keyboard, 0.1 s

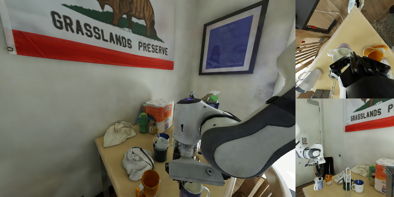R 139 407 289, 3 100 1, -99 3 17, 6. Camera 544, 0 21 98, 100 -1 0

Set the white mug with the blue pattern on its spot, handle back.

> d5 f6 w6 e4 x6
